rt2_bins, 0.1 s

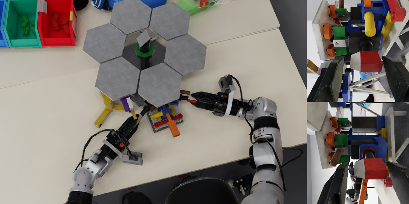R 336 -106 84, 43 90 0, 0 0 -100, 47. L 310 68 86, 62 -78 1, 0 -1 -100, 47. Camera 83 70 929, 30 -7 -95, -22 -98 0

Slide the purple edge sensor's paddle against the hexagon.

0 127 124 128 128 129 128 108 126 131 128 129 128 128 109
